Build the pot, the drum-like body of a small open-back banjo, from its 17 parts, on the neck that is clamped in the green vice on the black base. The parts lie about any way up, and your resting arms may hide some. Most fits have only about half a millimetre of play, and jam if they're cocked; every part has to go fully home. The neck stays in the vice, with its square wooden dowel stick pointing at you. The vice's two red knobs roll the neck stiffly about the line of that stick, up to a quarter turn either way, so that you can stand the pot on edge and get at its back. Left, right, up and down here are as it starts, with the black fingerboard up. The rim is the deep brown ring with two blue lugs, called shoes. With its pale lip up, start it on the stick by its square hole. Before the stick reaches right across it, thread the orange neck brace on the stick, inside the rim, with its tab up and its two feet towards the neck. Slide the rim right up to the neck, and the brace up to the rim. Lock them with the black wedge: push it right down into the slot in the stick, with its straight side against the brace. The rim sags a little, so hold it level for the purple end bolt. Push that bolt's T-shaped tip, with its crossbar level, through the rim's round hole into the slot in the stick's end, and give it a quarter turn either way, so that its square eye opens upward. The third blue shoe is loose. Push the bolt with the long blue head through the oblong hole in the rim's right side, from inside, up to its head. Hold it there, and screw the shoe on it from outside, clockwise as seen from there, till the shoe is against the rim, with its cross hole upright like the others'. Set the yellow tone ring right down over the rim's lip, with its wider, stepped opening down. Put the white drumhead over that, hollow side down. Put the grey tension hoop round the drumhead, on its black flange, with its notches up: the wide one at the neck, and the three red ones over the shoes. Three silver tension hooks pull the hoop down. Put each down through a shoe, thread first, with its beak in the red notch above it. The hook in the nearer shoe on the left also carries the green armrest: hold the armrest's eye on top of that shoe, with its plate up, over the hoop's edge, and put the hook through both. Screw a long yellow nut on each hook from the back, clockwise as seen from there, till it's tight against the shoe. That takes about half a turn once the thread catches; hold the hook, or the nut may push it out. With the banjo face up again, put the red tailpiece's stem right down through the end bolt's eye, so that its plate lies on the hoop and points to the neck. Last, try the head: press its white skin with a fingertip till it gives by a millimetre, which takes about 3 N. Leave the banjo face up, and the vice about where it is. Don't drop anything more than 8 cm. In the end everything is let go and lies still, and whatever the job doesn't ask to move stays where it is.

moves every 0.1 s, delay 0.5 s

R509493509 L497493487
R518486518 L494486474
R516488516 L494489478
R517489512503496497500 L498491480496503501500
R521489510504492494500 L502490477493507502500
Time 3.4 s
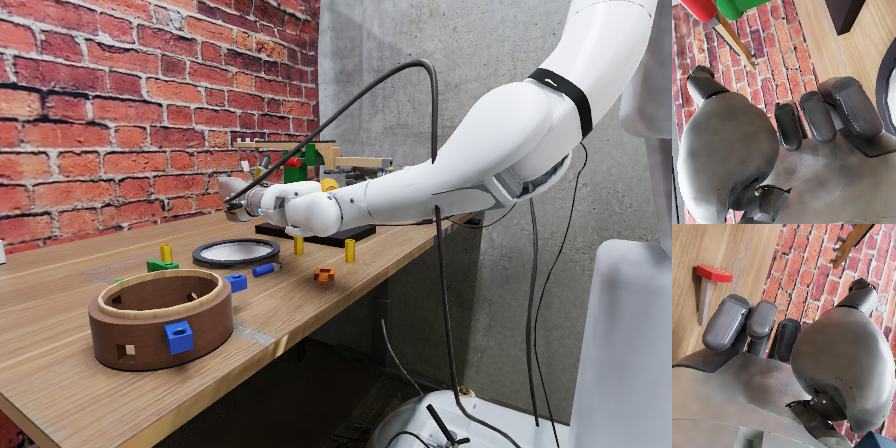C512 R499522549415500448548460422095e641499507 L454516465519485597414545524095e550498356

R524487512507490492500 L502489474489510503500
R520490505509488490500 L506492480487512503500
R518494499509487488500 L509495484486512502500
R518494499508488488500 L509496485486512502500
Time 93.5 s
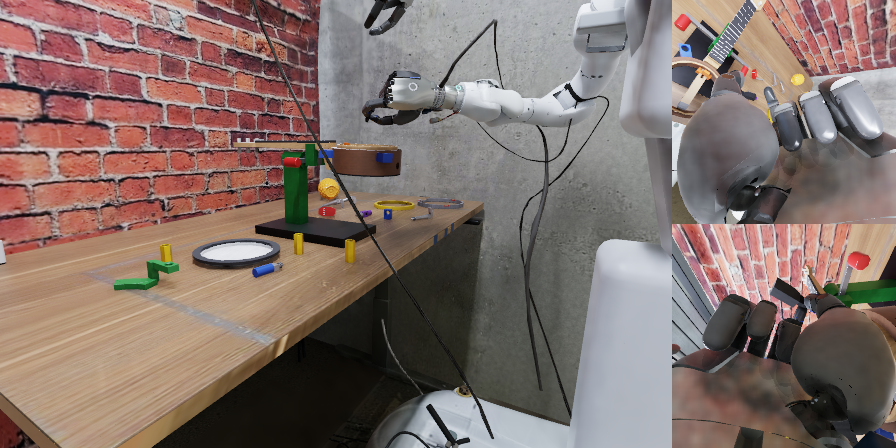C512 R519483495430524567566559547001e663473528 L518436479426565519531507595032e507417371

R488473492517492505500
R488472492517492505500
R488472492517492504500
R488471492518492504500
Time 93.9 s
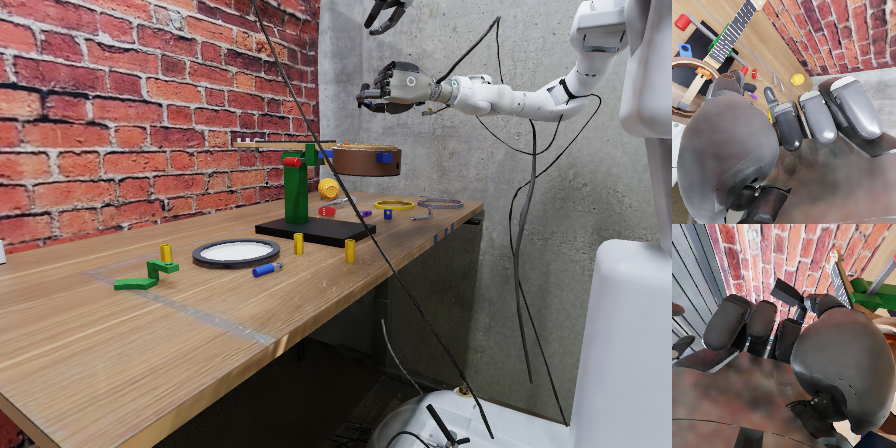C512 R514475491421504562556548568001e660470531 L518436479426565519531507595032e507417371

R489470491518492505500
R489470491517492505500
R489470491517492504500
R493479495511496503500
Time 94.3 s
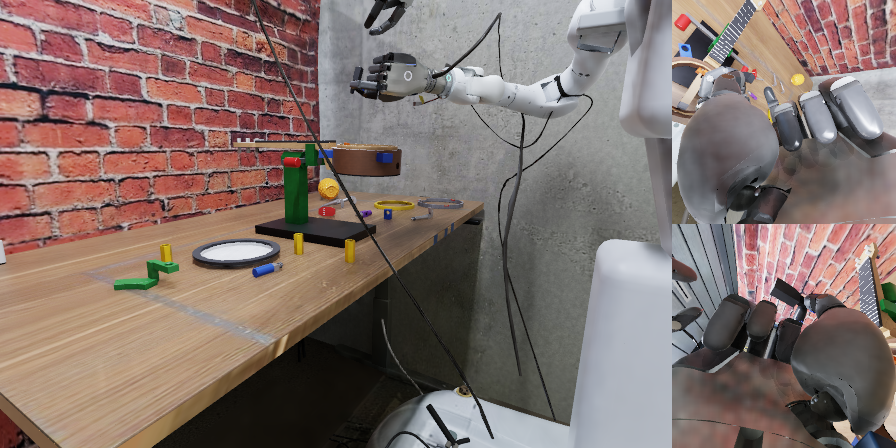C512 R510467487415488551545533583001e655468534 L518436479426565519531507595032e507417371

R497488498504499502500
R500497498
R501498498
R501498498
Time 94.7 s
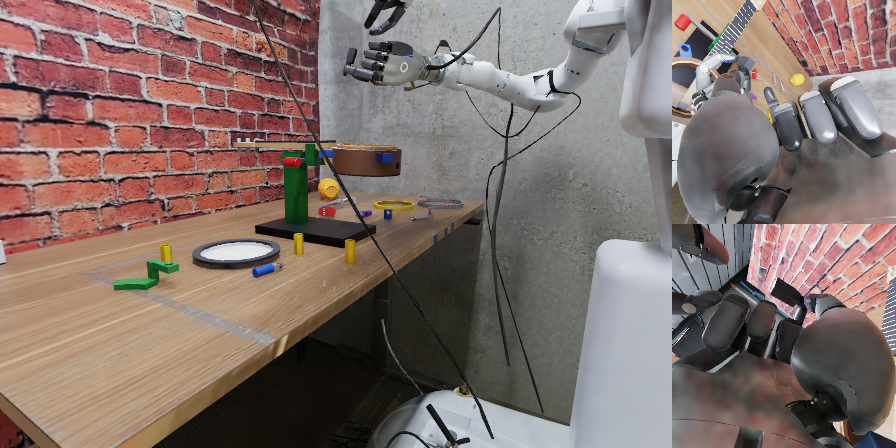C512 R505457484411473536533514593001e650464536 L518436479426565519531507595032e507417371

R501498498
R501498498
R501498498
R500499498
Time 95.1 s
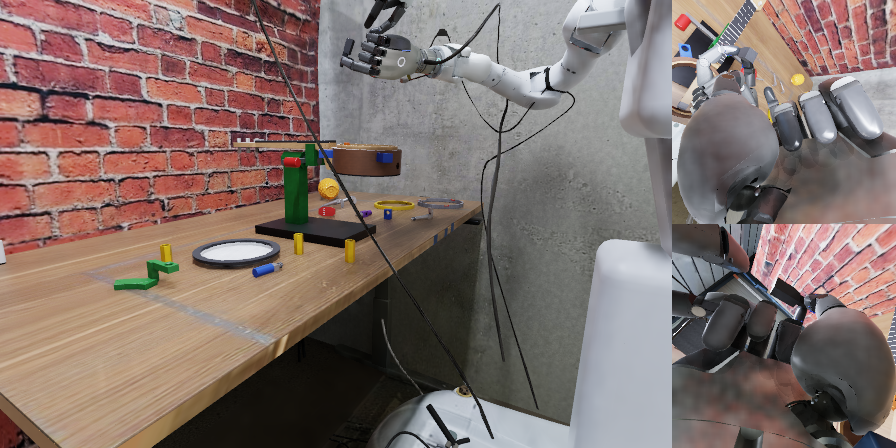C512 R504454483410469532531508595001e648462537 L518436479426565519531507595032e507417371

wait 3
L493507501501502500500
L486513502502503499500
L483517501502503498500
L485515501501502498500
L489512501501502499500
L494507500
L495506500
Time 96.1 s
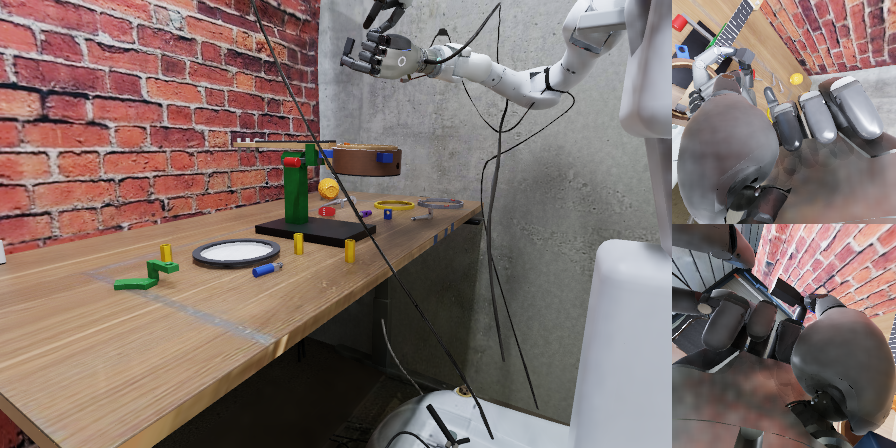C512 R504453483411469532531508595001e648462537 L517438480427564522533506594032e507418371

L494505502
L493506502
L495506502
L496506502
